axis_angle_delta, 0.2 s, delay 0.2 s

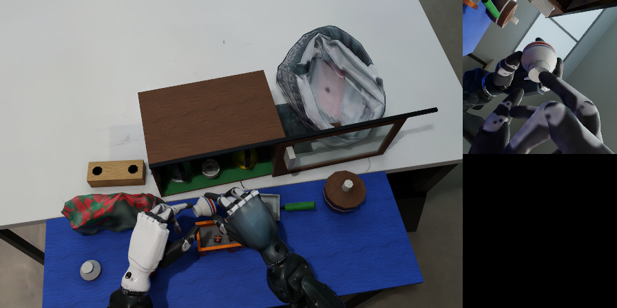R 449 47 154, 21 97 -12, 40 3 92, 43, tips -75 83 153, -81 143 162, -83 101 130, -110 121 131, -97 103 84. L 420 81 170, 17 -98 7, 60 16 79, 40, tips 66 92 155, 70 152 161, 74 111 130, 101 133 132, 88 112 84. Camera 140 38 957, 46 -5 -89, -11 -99 0

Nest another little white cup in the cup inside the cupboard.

right position: -0.1 -0.1 -0.2; rotation: -0.79 0.05 -0.61 0.4; gripper: 2.6; thumb: 0.0 0.0 0.0; index: 0.0 0.1 0.0
left position: 0.0 0.4 -0.2; rotation: 0.49 0.61 0.63 1.1; gripper: 4.6; thumb: 0.0 0.1 0.0; index: 0.0 -0.1 0.0; middle: 0.0 0.0 0.0
